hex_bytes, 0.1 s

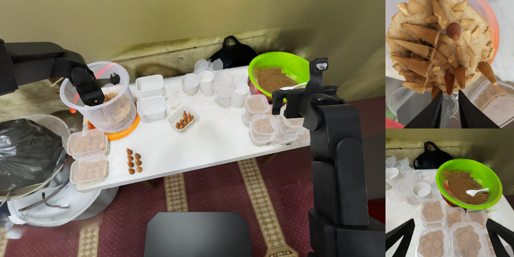R 283 374 330, 6 52 85, 99 -12 1, 99. L -355 508 394, -9 99 -6, 55 0 -83, 21. Base. Camera 623, 0 87 50, 100 0 0

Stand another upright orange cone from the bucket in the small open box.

800800800800800800026803801838800800800C59800800800
